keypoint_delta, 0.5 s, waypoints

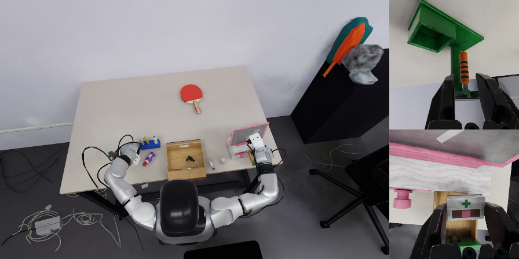R 307 940 471, 7 83 55, 92 -27 29, 40. L -413 977 456, -63 76 16, -26 -1 -97, 23. Camera 1051, -1 84 54, 100 1 0

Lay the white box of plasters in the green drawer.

R505502500540487514467509490 L500500500499500496501500505
